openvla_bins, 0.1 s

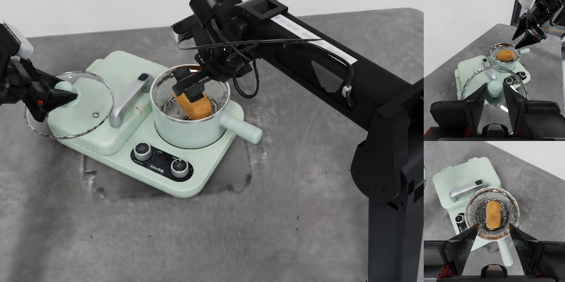R -14 -104 807, -30 22 93, 80 -48 37, 63. L -248 -85 742, 65 -2 76, 60 62 -51, 30. Camera 763, 0 -61 -79

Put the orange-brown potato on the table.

127 129 130 127 129 128 188 128 128 128 128 128 128 0
